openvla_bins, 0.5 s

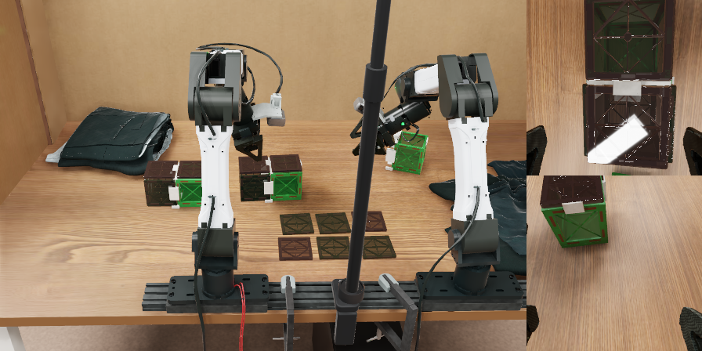R 235 -83 1484, -80 47 37, 7 -54 84, 91. L -18 -73 1439, 34 71 62, 7 64 -77, 91. Camera 862, 0 -84 -54

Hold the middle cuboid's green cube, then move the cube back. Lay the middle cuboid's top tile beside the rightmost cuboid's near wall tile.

84 136 122 130 115 126 255 128 128 128 128 128 128 255
